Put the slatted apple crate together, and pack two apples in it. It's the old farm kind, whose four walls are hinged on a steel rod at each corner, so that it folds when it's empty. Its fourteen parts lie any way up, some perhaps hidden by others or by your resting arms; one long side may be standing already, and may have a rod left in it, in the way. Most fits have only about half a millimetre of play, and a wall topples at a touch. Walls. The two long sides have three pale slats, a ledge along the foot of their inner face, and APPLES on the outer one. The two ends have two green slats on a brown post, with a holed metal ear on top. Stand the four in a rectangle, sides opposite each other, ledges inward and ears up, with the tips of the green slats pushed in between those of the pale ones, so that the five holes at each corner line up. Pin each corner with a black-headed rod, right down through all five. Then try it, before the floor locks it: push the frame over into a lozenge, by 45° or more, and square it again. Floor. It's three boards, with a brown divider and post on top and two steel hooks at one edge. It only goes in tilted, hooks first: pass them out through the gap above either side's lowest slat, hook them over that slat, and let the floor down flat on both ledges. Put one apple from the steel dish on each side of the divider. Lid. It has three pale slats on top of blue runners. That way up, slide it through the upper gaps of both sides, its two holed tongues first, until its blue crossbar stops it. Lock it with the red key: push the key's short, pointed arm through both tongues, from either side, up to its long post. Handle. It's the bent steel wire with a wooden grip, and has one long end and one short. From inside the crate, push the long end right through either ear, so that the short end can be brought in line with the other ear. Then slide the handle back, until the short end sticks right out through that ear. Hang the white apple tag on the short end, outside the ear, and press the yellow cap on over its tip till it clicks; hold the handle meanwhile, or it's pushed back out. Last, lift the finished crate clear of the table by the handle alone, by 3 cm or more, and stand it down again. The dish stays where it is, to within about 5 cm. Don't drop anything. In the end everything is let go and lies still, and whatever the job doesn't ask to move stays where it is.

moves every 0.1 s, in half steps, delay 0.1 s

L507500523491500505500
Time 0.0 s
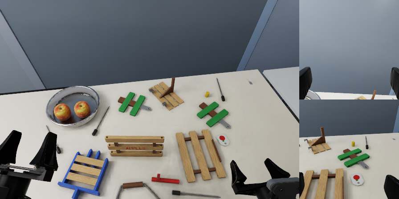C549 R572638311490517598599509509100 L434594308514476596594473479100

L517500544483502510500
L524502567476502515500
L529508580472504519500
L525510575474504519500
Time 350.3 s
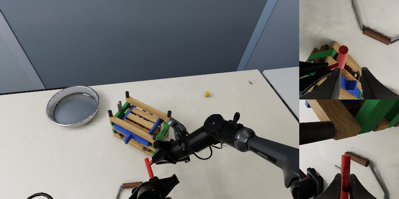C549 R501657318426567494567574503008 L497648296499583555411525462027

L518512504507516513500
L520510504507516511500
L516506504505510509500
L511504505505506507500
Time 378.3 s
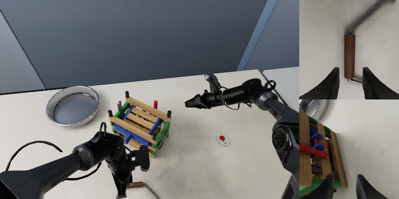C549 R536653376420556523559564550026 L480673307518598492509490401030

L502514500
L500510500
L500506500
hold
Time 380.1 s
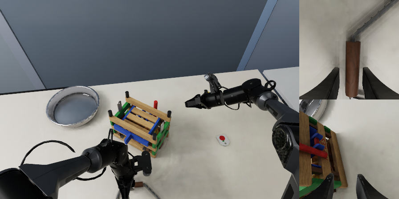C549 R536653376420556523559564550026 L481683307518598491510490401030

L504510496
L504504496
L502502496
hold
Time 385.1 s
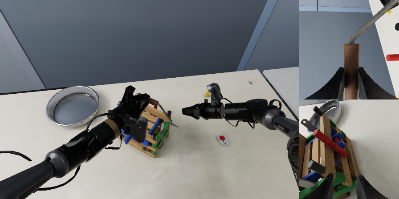C549 R531648365417544534555561557026 L496619354564518575491598484018

L491506511499502490490
L491504509497502490490
L491506509497502492490
L491508507497502492490
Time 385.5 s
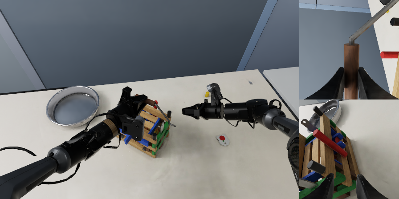C549 R531648365417544534555561557026 L494623357565518574494598481018

L493506507499502492490
L493504507499502492490
L493502507499502492490
L493502505499502492490
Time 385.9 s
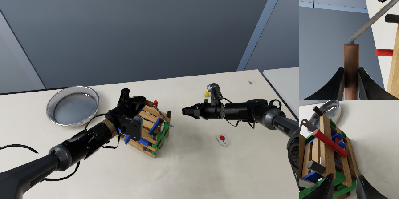C549 R531648365417544534555561557026 L493626358565519574495598480018

L496498504499502494490
L498492502
L498488500
L498488500501500494490
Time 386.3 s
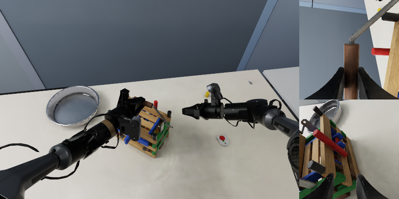C549 R531648365417544534555561557026 L492628358565519573495598478018

L498486502503500494490
L498486502
L498488502
L498490500
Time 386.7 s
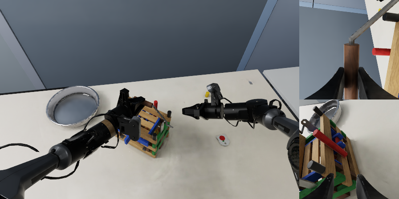C549 R531648365417544534555561557026 L492627358566519573496598479018

L500494500
hold
hold
hold
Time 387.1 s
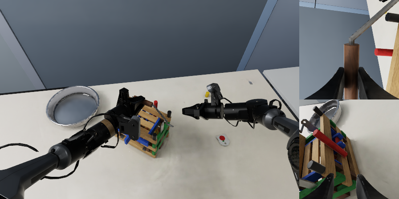C549 R531648365417544534555561557026 L492626358566517573497598479018

hold
L496500502
L494502503
L491502505
L491502505500502500490
L494504503
L496506502
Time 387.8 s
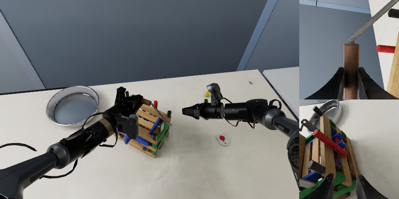C549 R531648365417544534555561557026 L490626359566516574499598479018

L498506502
L498506504
L496508504
L496508504
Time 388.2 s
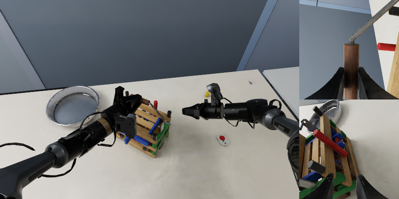C549 R531648365417544534555561557026 L489626360566516573499598479018

L493506507
L489506509
L489506509
L491506507
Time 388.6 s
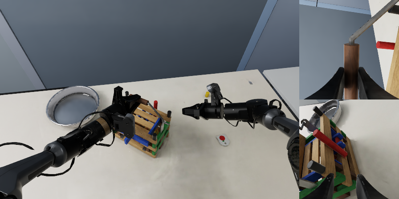C549 R531648365417544534555561557026 L489626360567516573499598479018

L493506507
L495504507
L495506507
L495504507
L495504505
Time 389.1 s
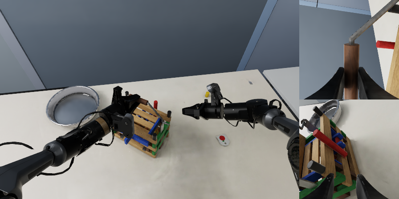C549 R531648365417544534555561557026 L488626360567516572499598479018

L498504504
hold
hold
hold
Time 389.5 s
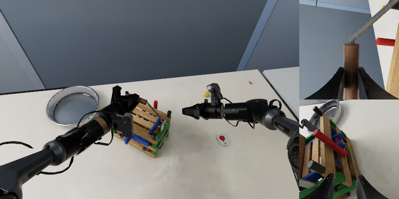C549 R531648365417544534555561557026 L487627361567516573498598479018

hold
L494500503
L485500508500502498490
L478502514
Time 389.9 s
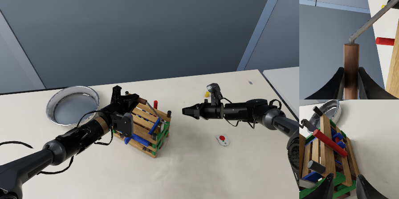C549 R531648365417544534555561557026 L487627362567517573497598480018

L476500513
L485500508
L489500507500504498490
L489502507500504500490
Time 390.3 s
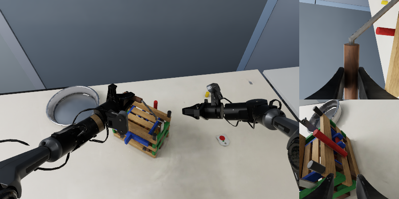C549 R531648365417544534555561557026 L483627364567517573497598480018

L494502503
L502504498504502504490
L509508495507500511490
L509508495509500513490
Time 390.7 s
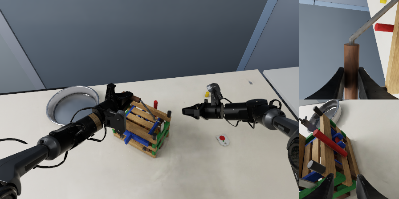C549 R531648365417544534555561557026 L482628364567518572495598481018

L504508496505498509490
L500504498
hold
hold
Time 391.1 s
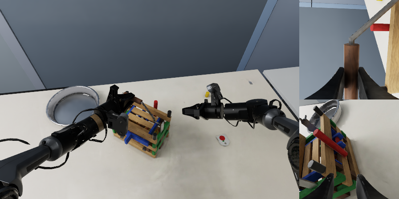C549 R531648365417544534555561557026 L483629364566519572489598484018

hold
L502500496
L502502496
L504500496
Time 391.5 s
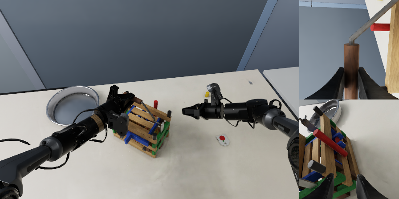C549 R531648365417544534555561557026 L483629364566519573490598484018

L505500495
L507500495
L509502493
L513500489
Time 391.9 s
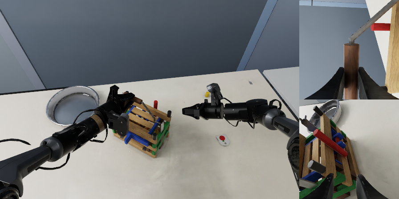C549 R531648365417544534555561557026 L483629364565519573490598484018

L516500486
L516500486
L514500487
L509500491
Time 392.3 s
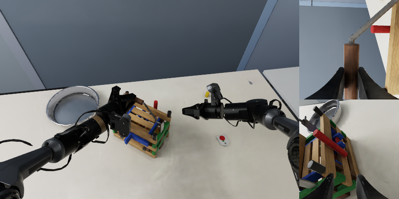C549 R531648365417544534555561557026 L484629364565519574489598485018

L507500491
L507500491
L507500493
L505500495
L505500495
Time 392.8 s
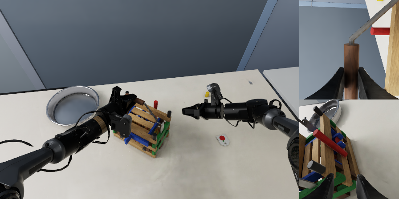C549 R531648365417544534555561557026 L485629363565519573490598484018

L502500496
hold
hold
hold
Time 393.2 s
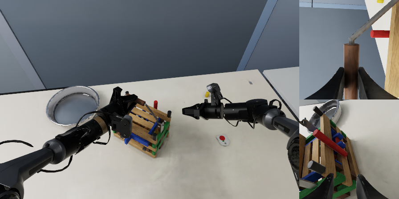C549 R531648365417544534555561557026 L486629362566519573490598484018

R514508498499504492500 L504502496
R531514494498508482500 L513500491
R554530488496512469500 L519502488
R570544486494514461500 L524502485
R580554485493516457512 L520502486
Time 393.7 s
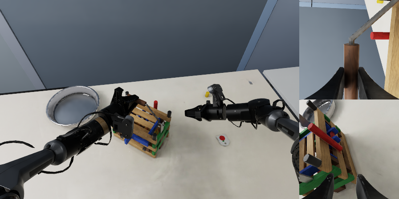C549 R535650363422552535562556554026 L487629361565519573490598484018

R584558484491518455512 L509502493
R562542489494514467506
R564542489496512469514
R570546486496512465514
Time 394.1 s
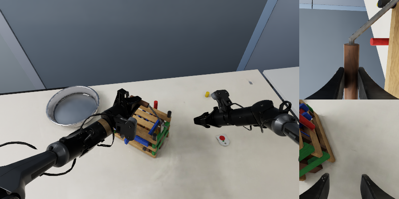C549 R545657359437568537576544547041 L489629360566519573490598484018

R562540489497512470507
R568542490498512468506
R574544488498514466506
R566538489497512470500
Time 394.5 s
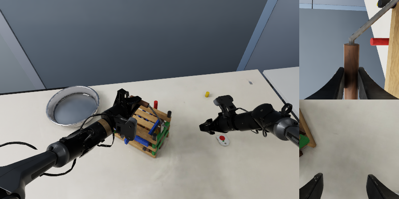C549 R555664355453580537585530543056 L489629360565519573490598484018

R572538490498512468500
R572538490500512468500
R571536492501512470500
R563530495503512474500
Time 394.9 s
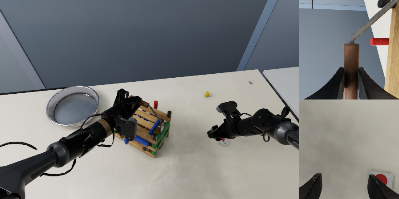C549 R564670352467587537591519538056 L489629360565519573490598484018

R555524498502510480500
R544518501504510484500
R538514502504508486500
R532514504503508488500
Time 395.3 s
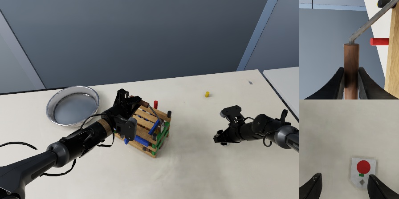C549 R571674351477590538594510534056 L489629360565519573490598484018

R530512505503506488500
R528510505503506490500
R526512505503504490500
R524512503503504492500
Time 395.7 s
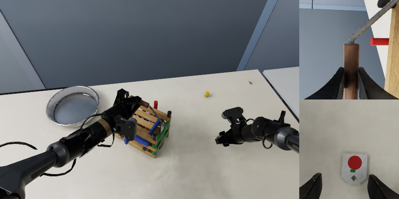C549 R575675350483591539595504531056 L489629360565519573490598484018

R520512502503504494500
R516510504502504496500
R511506505
R509506507
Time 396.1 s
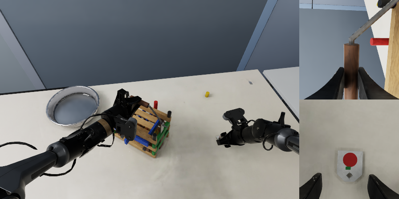C549 R576676350485591539595503530056 L489629360565519573490598484018

R507506507
R507506507
R505504505
R504504502
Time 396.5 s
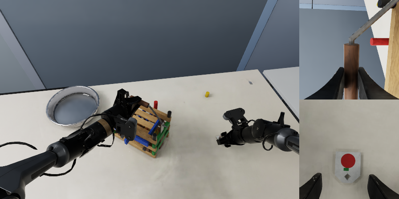C549 R577676351486591540596502529056 L489629360565519573490598484018

hold
hold
hold
hold
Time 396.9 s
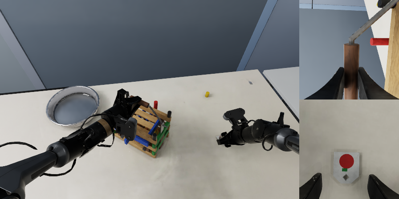C549 R577676351486591540596502529056 L489629360565519573490598484018

hold
R499514506
R498526514
R498528516
R496524516
R494518515
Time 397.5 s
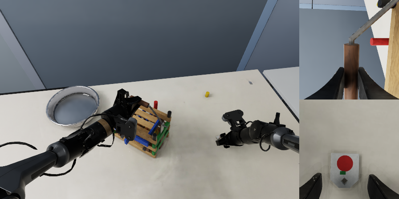C549 R578681352487591539596502528056 L489629360565519573490598484018

R492514515
R492506513
R492506513
R490506515
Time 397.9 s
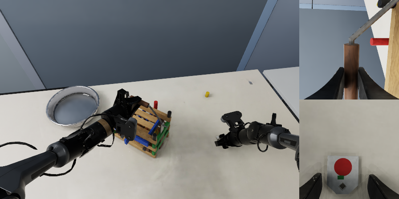C549 R578684353487591539596502528056 L489629360565519573490598484018

R490508515
R490506515
R490504513
R491504509
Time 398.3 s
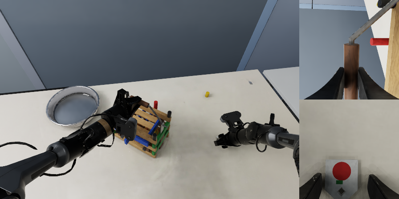C549 R578685354488591541596501528056 L489629360565519573490598484018

R489504505
R490504503
R490504503
R490504503
R492504501
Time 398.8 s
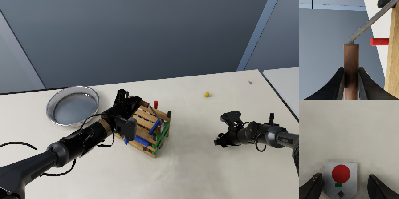C549 R578685355487590541596501528056 L489629360565519573490598484018

R494504499
R494504497
R496504498
R496504496
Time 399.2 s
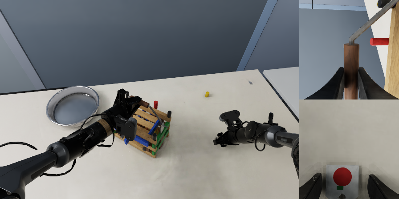C549 R577685356487590541596501528056 L489629360565519573490598484018

R498504496
R498504496
R498504496
R498504496
R498502496
R498502496
R498502496
R498502496
R498502496500500500474
R498502496500500500474
R498502496498500500486
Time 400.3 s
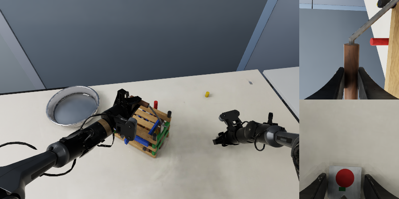C549 R577685356487590541596501529043 L489629360565519573490598484018

R500502496498500500490
R502502496498500500490
R502502496500500500490
R502480498
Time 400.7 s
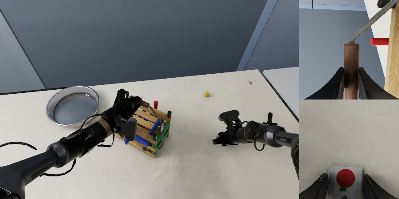C549 R577685356487590541596501529041 L489629360565519573490598484018

R502458496
R497450488501490492490
R498446486506478485490
R499442492513468475490
R499446492515462472490
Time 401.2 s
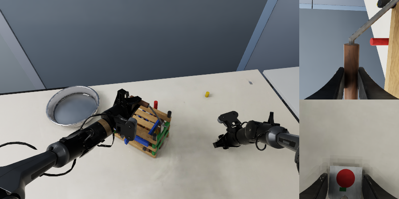C549 R575682350487593536594500535041 L489629360565519573490598484018

R501448492518460470490
R503450494518458470490
R502450500519458472490
R502452504521458472490
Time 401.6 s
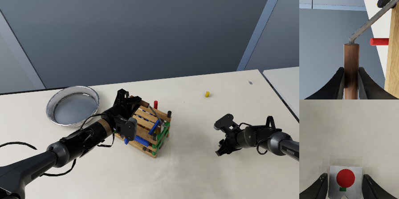C549 R574678345493593536580484557041 L489629360565519573490598484018

R499452508523456473490
R496452514525456473490
R494452519527454473490
R492454521527456475490
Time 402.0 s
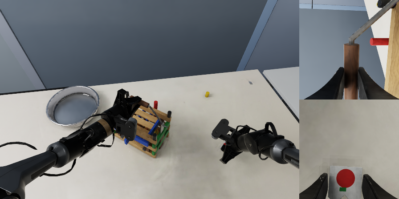C549 R573675342497592538564472572041 L489629360565519573490598484018

R489454523527454477490
R485454524529454477490
R483456526529452477490
R479456528529454479490
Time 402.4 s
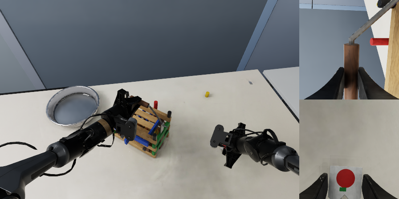C549 R572673342498590544540460583041 L489629360565519573490598484018

R475456527530454481490
R472456529530452481490
R469458529530452483490
R465458528530452483490
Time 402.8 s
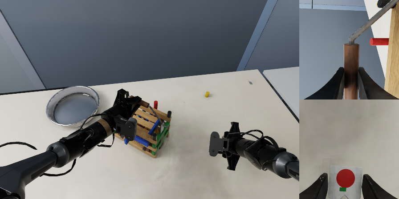C549 R568672342496586550514450586041 L489629360565519573490598484018

R461456526530452483490
R459456525532452486490
R457456525532452486490
R453456525532450486490
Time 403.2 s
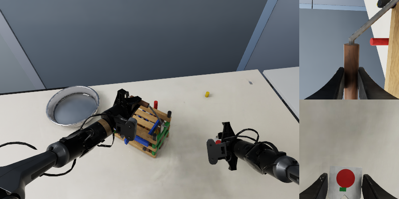C549 R562671343489582556484442580041 L489629360565519573490598484018

R453456525534452488490
R449454522533454490490
R447454522533452490490
R447456520533452490490
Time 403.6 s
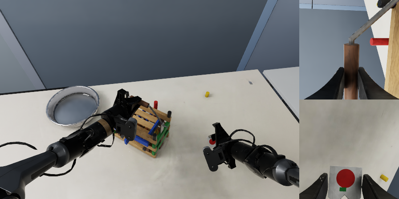C549 R557669343481577561463437568041 L489629360565519573490598484018

R444456518535452492490
R444458516535452492490
R444458514535452492490
R444456512535452494490
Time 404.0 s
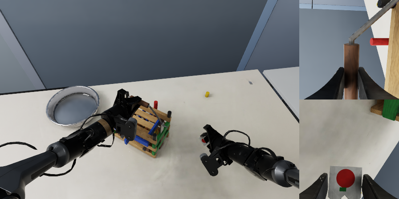C549 R549667343470571564443433547041 L489629360565519573490598484018

R442454511535454494490
R443454509535454496490
R445452510537456496490
R443450507538454498490
